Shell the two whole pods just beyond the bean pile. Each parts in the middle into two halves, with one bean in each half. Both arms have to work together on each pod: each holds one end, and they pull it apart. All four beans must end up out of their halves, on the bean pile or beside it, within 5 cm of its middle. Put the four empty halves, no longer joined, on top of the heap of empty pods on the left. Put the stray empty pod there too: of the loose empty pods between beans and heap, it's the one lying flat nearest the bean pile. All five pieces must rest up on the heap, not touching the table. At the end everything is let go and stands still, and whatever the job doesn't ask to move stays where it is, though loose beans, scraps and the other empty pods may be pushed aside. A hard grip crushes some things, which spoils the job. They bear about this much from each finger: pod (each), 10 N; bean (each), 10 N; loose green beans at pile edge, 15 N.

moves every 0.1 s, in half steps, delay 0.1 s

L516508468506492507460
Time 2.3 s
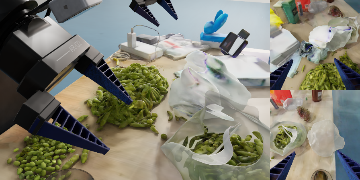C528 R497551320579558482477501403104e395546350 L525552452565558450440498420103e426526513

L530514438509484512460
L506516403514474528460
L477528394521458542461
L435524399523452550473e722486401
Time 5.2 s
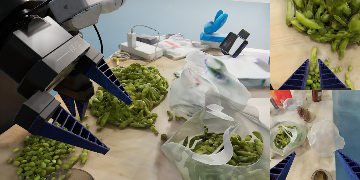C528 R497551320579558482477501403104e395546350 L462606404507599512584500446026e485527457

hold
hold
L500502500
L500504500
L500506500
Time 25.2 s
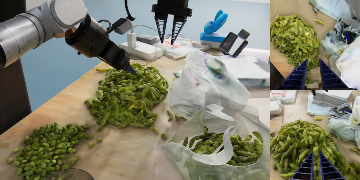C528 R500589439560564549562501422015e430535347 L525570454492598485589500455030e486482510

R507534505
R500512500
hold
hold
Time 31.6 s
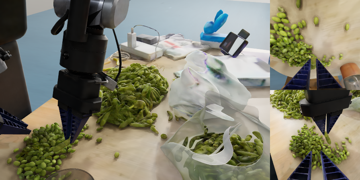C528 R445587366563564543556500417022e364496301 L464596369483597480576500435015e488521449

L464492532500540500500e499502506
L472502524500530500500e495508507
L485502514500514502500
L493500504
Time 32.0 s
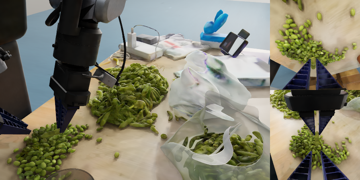C528 R445587366563564543556500417022e364497301 L458594374479597485557500418015e489520449

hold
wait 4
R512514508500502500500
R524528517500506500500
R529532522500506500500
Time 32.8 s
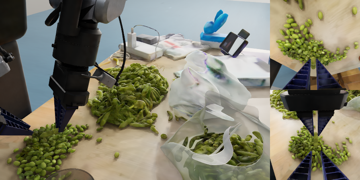C528 R447589367564564542555500416022e364500302 L458594374479597485556500417015e489520449

R529532520500506500500
R523524513
R517518511
R509510504498500500489
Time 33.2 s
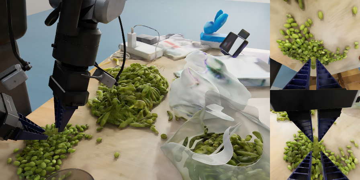C528 R452594371566564540551501414022e367509305 L458594374479597485556500417015e489520449

R502502502500500500489
R500500502500498500494
hold
hold
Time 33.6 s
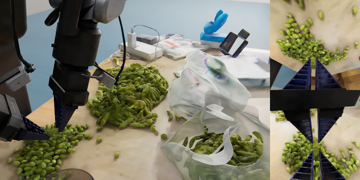C528 R453595371565564540552501414015e368510305 L458594374479597486556500417015e489520449

hold
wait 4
R495498497 L502500502
R490498494 L503500503
R488500492 L507500505
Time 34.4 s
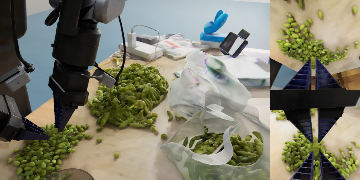C528 R452595371565564540552500415015e368510305 L457594374478596485556500417015e489520449

R488502492 L510502506
R481496479 L506502501502524498500
R474492467500504500500 L503502497500550498500
R466490454 L504504491502574498500
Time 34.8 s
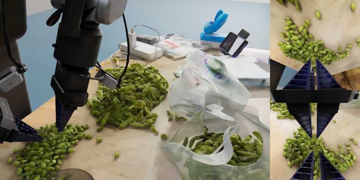C528 R449594368566564540552500415015e365506305 L457594374476596488544499410015e489519447

R460488447 L504506491503592497500
R466490454 L503502485501596485500
R474494463 L503502487498594474500
R486498481 L496498489491594469500
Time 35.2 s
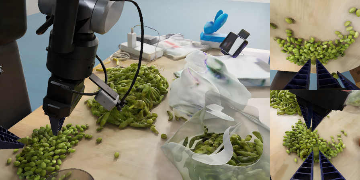C528 R443591359566564540551500414015e358497305 L456595372480598503477498403015e487513432

R494502491 L494498493485594466500
L489496496475594469500
L483496496469594472500e516494517
L482496502462590477500e530502545
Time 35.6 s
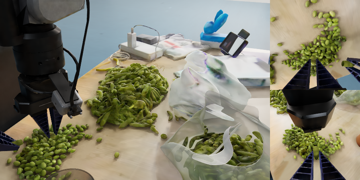C528 R442591358566564539551500414015e357496305 L455594369504600493419499441015e486508427

L475496505458590485500
L478498513453582490500
L479498515453574498500
L484502520457542501500
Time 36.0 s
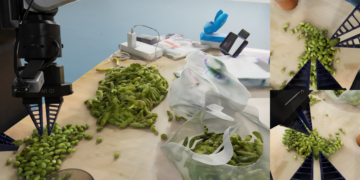C528 R442591358566564539551500414015e357496305 L451593368499590457400500502015e493509440

L491504516460512504500e497552617
L489506515481502506500e489542572
L498504509
L522472509512498497500
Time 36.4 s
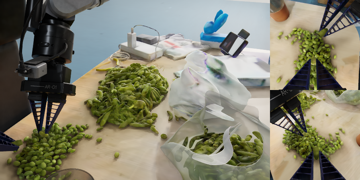C528 R442591357566564539551500414015e357496305 L449594371491579439401500514015e496512458

L540450526523498495500
L568438541538478494500
L581446562554458495500
R510508527 L579456565555446498500
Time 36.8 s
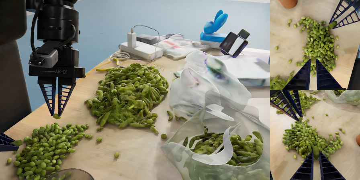C528 R442591357566564539551500414015e358496304 L457586380497592460400498502015e500501453

R520518553500496500500 L576466557552436503500e501476477
R519510559491492516500 L570478561548430512500e500498502
R513506540480492533500 L566482558541424518500
R511492534476490540500 L569488563535420519500
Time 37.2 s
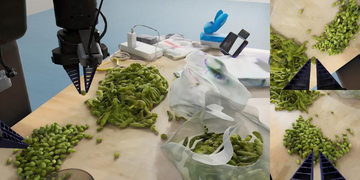C528 R444595364559573536552500414015e368503302 L471580395499600498410499455015e501494450

R510492528472494543500 L569492563527416519500
R514488526470494543500 L570496571513414512500
R513490522470494543500 L571498573502412502500e499506619
R518492517470494541500e644564563 L568504577500412500500e488506625
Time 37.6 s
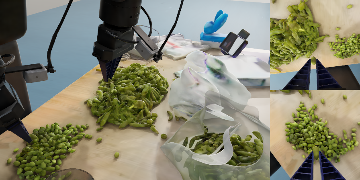C528 R443595368527594519554501416015e396513303 L485579409485599508454500411015e503493464

R519498512470496541500e640546578 L566508580500412500500
R519502512477496534500 L574516586500416500500
R518504506481498525500 L575524590500422500500
R507504503489500515500 L569540581500446500500
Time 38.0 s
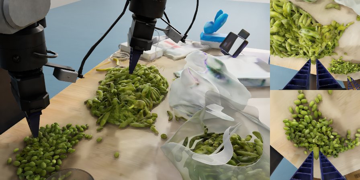C528 R445596371499600500556501417015e421521315 L499582426483598497515500401015e499492486

R504500501e537472500 L557548567500472500500
Re532464489 L536548541502486500500
R503498495 L520542524e490532502
L504524509e494524499
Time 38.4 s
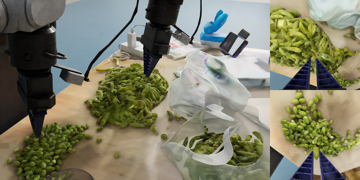C528 R446596371495600497555500417015e428519317 L509591437484599494534499406015e495494494

L501506506
L504498499
L504498499
L504498499
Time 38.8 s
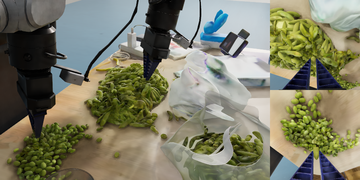C528 R446596371495600497556500417015e428518317 L509593438484599494534500406015e495496494

L504498501
hold
hold
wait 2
R517474504503500495500 L500500500500500500509
